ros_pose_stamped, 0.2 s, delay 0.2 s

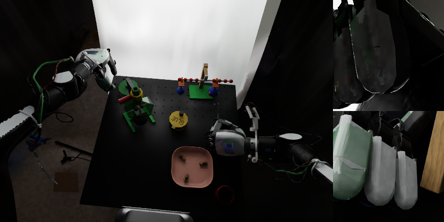R 508 -188 15, 50 11 -86, 22 -98 1, 29, tips 38 100 70, 40 45 75, 24 75 5, 40 72 -8, 55 71 -20. L 629 205 94, 10 -58 -81, 99 8 6, 46, tips 17 -107 82, 17 -35 85, 14 -73 18, 31 -74 7, 48 -74 -3. Camera 138 -16 740, 51 3 -86, 7 -100 1
right_pose: {position: {x: 0.5085, y: -0.1882, z: 0.0147}, orientation: {x: -0.957, y: -0.108, z: -0.267, w: 0.026}}
right_gripper: {position: 0.0293}
right_thumb: {thumb_x: 0.0382, thumb_y: 0.0997, thumb_z: 0.0703}
right_index: {index_x: 0.0396, index_y: 0.0449, index_z: 0.0749}
right_middle: {middle_x: 0.0241, middle_y: 0.0747, middle_z: 0.0054}
right_ring: {ring_x: 0.0399, ring_y: 0.0722, ring_z: -0.0078}
right_little: {little_x: 0.0552, little_y: 0.0705, little_z: -0.0196}
left_pose: {position: {x: 0.6288, y: 0.2049, z: 0.0941}, orientation: {x: 0.652, y: 0.692, z: -0.188, w: 0.248}}
left_gripper: {position: 0.0458}
left_thumb: {thumb_x: 0.0170, thumb_y: -0.1072, thumb_z: 0.0820}
left_index: {index_x: 0.0168, index_y: -0.0355, index_z: 0.0846}
left_middle: {middle_x: 0.0143, middle_y: -0.0732, middle_z: 0.0177}
left_ring: {ring_x: 0.0308, ring_y: -0.0735, ring_z: 0.0073}
left_little: {little_x: 0.0478, little_y: -0.0737, little_z: -0.0029}

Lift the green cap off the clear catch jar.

right_pose: {position: {x: 0.5083, y: -0.1884, z: 0.0144}, orientation: {x: -0.957, y: -0.108, z: -0.266, w: 0.026}}
right_gripper: {position: 0.0359}
right_thumb: {thumb_x: 0.0382, thumb_y: 0.0991, thumb_z: 0.0702}
right_index: {index_x: 0.0396, index_y: 0.0454, index_z: 0.0748}
left_pose: {position: {x: 0.6323, y: 0.1936, z: 0.0842}, orientation: {x: 0.564, y: 0.732, z: -0.223, w: 0.311}}
left_gripper: {position: 0.0387}
left_thumb: {thumb_x: 0.0174, thumb_y: -0.1053, thumb_z: 0.0817}
left_index: {index_x: 0.0170, index_y: -0.0373, index_z: 0.0842}
